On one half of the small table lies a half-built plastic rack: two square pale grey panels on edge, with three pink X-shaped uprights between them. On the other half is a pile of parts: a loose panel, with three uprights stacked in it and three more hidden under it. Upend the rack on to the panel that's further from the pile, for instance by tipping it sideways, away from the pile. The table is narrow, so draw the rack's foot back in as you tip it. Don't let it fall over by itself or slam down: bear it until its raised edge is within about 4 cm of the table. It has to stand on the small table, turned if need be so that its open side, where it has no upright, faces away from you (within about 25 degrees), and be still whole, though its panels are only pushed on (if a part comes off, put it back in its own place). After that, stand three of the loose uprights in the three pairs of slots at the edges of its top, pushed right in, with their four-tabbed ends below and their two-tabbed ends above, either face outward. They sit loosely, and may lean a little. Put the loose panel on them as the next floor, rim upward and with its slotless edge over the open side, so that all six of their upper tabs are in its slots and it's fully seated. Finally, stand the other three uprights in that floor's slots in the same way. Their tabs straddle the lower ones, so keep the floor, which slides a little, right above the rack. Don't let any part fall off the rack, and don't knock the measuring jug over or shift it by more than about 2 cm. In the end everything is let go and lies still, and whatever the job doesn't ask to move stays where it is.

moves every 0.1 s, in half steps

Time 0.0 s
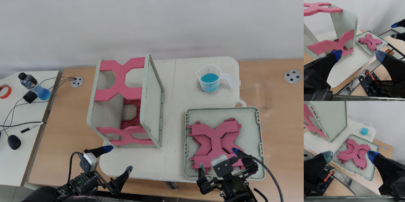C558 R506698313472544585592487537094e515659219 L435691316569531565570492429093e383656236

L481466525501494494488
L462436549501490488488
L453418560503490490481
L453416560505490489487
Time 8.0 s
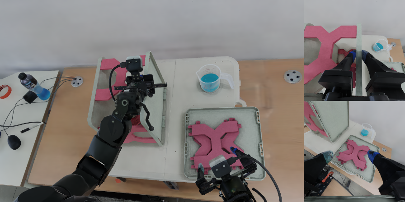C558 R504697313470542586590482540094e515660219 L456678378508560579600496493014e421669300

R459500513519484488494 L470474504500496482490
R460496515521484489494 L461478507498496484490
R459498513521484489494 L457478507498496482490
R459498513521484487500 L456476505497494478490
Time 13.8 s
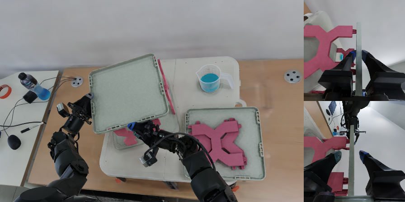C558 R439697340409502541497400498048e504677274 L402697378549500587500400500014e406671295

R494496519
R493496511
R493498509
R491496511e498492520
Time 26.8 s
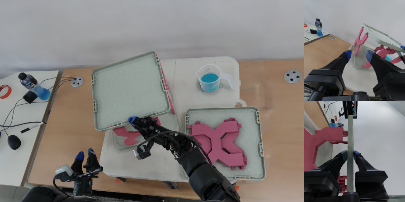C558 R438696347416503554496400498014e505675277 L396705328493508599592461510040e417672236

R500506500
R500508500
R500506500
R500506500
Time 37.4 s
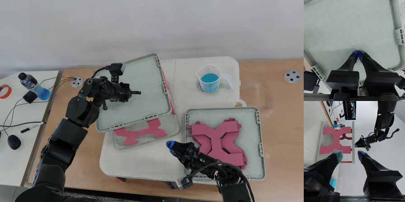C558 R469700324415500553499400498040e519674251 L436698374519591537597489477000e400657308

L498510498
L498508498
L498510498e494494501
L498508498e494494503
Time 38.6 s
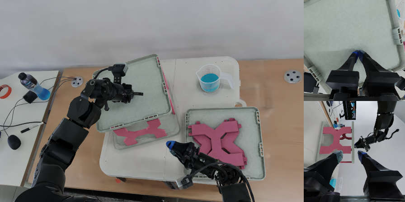C558 R469700324415500553499400498040e519674251 L438699373520591537596489475000e400657308

L490502499
L492500501
hold
hold
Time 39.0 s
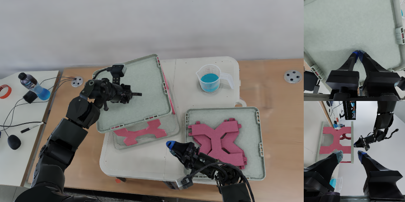C558 R469700324415500553499400498040e519674251 L437699373519591537597489476000e399657308

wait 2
L499470492
L498442484
L486442469509498495500
L473452459515496490500
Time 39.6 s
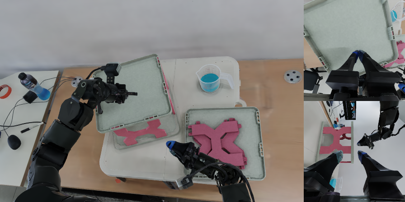C558 R469700324415500553499400498040e519674251 L434691369520590539597488477000e394656306

L473480461509498495500
L473492459511498495500
L470492449515496490500
L456496441515494492500
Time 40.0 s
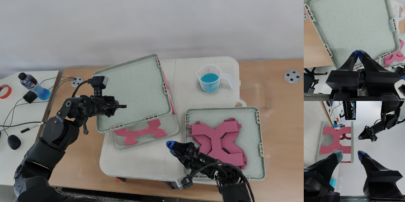C558 R469700324415500553499400498040e519674251 L428690361522586546597486479000e384658296

L473496459509498495500
L473496459509498493500
L464494452515494490500
L454498439515494492500
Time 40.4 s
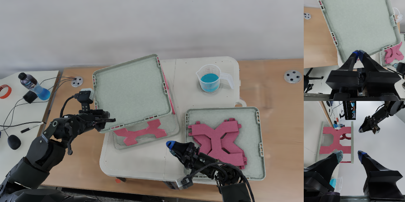C558 R469700324415500553499400498040e519674251 L421689352525580554597482481000e374656283

L473500457509498495500
L471500457510498497500
L466498450515494492500e481480410
L456504437513494494500e492484388
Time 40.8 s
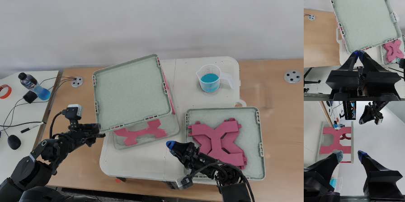C558 R469700324415500553499400498040e519674251 L413689341527573563596480482000e368650266

L466520440517488494514
L475536441519482492507
L500560454513482494515
L513568478514478502511
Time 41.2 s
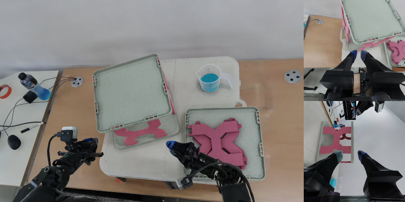C558 R469700324415500553499400498040e519674251 L409696332520563575598484487014e371652250

L521556489510484501508
L530554496508484499517
L531558508511482505516
L545570505508482503509
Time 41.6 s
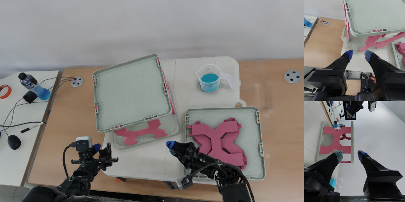C558 R469700324415500553499400498040e519674251 L413707332509557582599491496034e380662248

L533548506506486499500e569554485
L535548506506486499516e579550484
L533554510510482503516
L543566507508482503509
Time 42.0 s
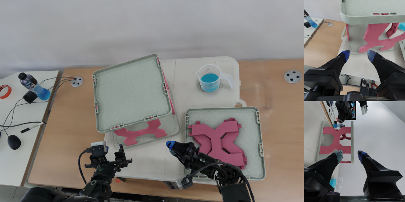C558 R469700324415500553499400498040e519674251 L418717334498551586600496505049e393671247

L535550504506488501500
L533540504506490499516e572526499
L529534506506490501516e572522499
L529536503504488498509
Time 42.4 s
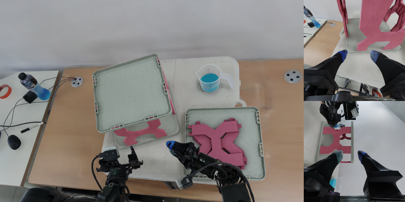C558 R469700324415500553499400498040e519674251 L422726334491547588599499511065e404676248

L523526505504490500500
L523522505502492498500
L523516505502494498500
L523512503504494498500
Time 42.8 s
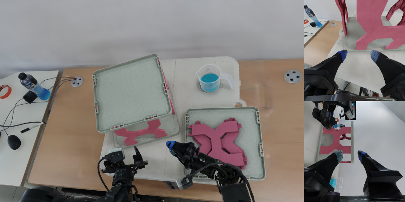C558 R469700324415500553499400498040e519674251 L424730335487545588599501514066e409678250

L523512503504494498500
L521512503502494498500
L521512503502494498500
L519506504501496496500
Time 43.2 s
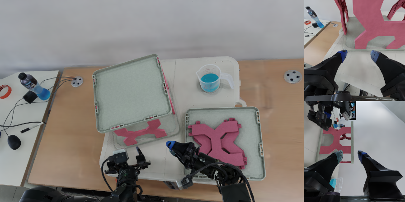C558 R469700324415500553499400498040e519674251 L425732335484543589599503516066e412679252

L518504502499498494500
L516498502501498494500
L514498502
L514498502499498494500
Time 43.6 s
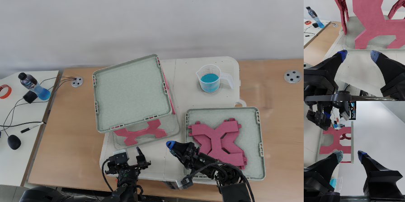C558 R469700324415500553499400498040e519674251 L425733335484543589599503517066e413679252

L516498502499498494500
L512498502
L508496503
L504498501
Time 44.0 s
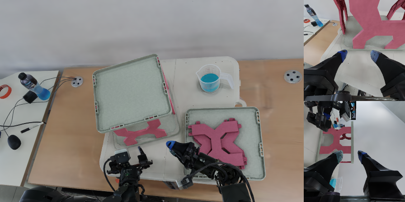C558 R469700324415500553499400498040e519674251 L427733335484543589598501517066e414679253

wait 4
L500504516
L499508528
L497508523
L496510517500498500500
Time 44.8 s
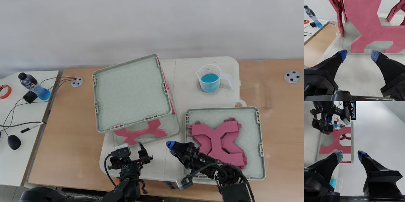C558 R469700324415500553499400498040e519674251 L427733340484543589598500517066e415680256

L496514515
L498510516
L497508510
L497508508
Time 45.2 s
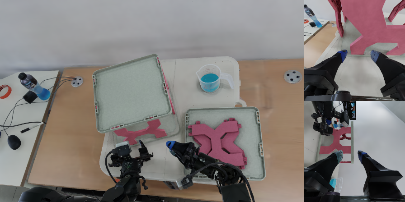C558 R469700324415500553499400498040e519674251 L426735342484543589598500518066e416680259

L495508509
L496508513
L496508513e491502521
L497506506498498500460e490502515
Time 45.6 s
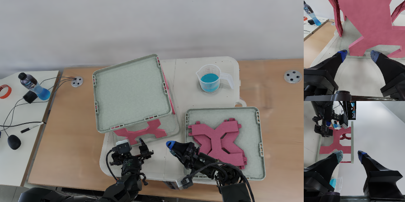C558 R469700324415500553499400498040e519674251 L427736344483544588598498520059e416681262

L496502502500504504460
L484502502501502506460
L486502502501502506460
L486502502501502506460
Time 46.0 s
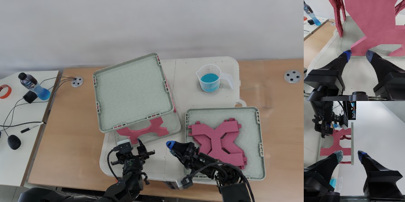C558 R469700324415500553499400498040e519674251 L428736344483543588598498520041e416681262

L484502502500502504460
L486502502
L488502499
L492502499
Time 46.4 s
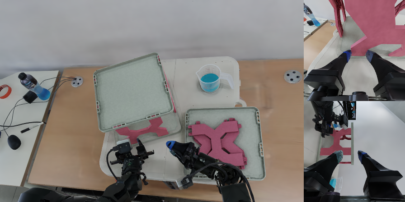C558 R469700324415500553499400498040e519674251 L427736345484543589598498518041e416681263

L492502499
L494502499
L496502499
L496502499
hold
L494500501498506502490
L490500501498510500490
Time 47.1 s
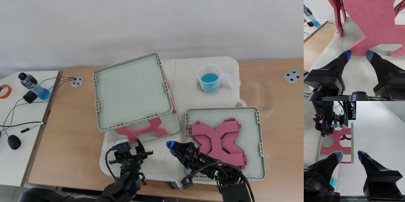C558 R469700324415500553499400498040e519674251 L426736345486543589599499516041e414681263

L486498504500514500490
L488498501500516500490
L490500503500520500490
L491500505500522500490
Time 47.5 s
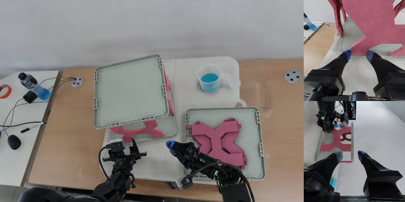C558 R469700324415500553499400498040e519674251 L422736347495543590600500506041e408680263

L491498507502524500490
L491498507500526498490
L489498509500526498490
L490498513500528500490
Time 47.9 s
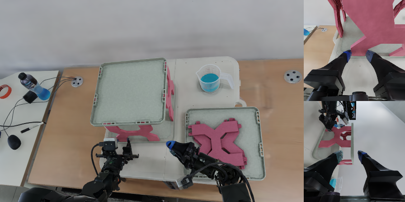C558 R469700324415500553499400498040e519674251 L418736348507543590600500492041e401679264

L494500513500528500490
L494500513500528500490
L494500513500524500490
L492498515500520500490
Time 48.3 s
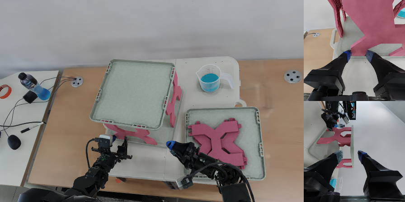C558 R469700324415500553499400498040e519674251 L416736351524543587597500474041e396677268

L493498511500512500490
L493498511500512500490
L491500511500514500490
L491498511500508500490
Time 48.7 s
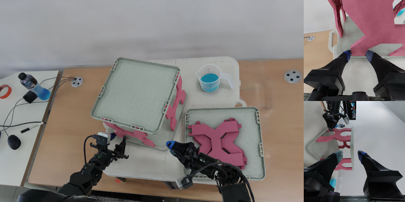C558 R469700324415500553499400498040e519674251 L415736352534543584593500463041e394676273

L489500509500506500490
L489500511500508500490
L489498511
L491498507
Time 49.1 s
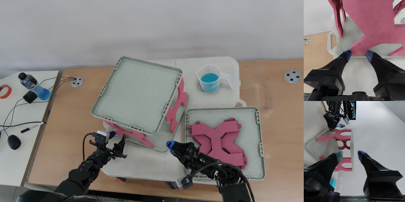C558 R469700324415500553499400498040e519674251 L415736354538543582591499458041e394675275

L491498505
L491500505
L491498505
L490500503
L490500503
L492498503
L492500503
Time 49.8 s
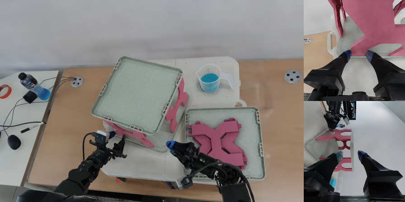C558 R469700324415500553499400498040e519674251 L415736354539543581591499458041e394675275

L492500503
L492500503
L492500503
L492500503
L492500503
L492498503
L494500503
L492500503
R508506503491510505500 L496500502502498500526
R517510506479520511500 L500500500502498500526
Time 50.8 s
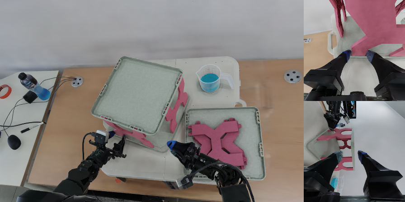C558 R470701324417501556501400503040e519674250 L414736354537543582591500459053e393675275

R521512505473526513500 L500500500500498502521
R521510505473526513500 L516498496
R523510503473526513500 L514488480502506498500
R523510505475526513500 L506480463501506496500
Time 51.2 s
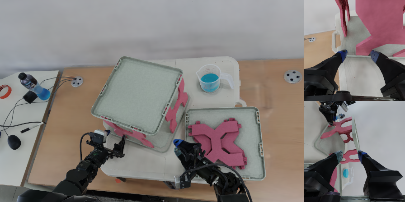C558 R474703325429506570512403520040e518673245 L411735353535544583592501461066e391674273

R521510505475526513500 L499470444501508496500
R521510505473526513500 L500462436500508496500
R512504501485516508500 L522474453499512494500
R512504502485516508505 L549462470499518492500
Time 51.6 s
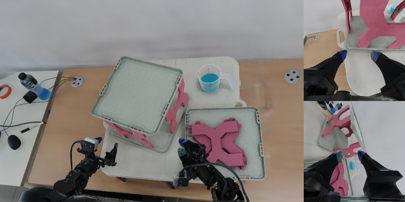C558 R477704326438512578522407531040e517673241 L406730345534545583592502462066e384670264

R519508506479522511505 L561444474497520492500
R512504502487516508500 L554454481501518492500
R510506503485516508500 L556456479499520492500
R517508506479522511500 L561448472493522493500
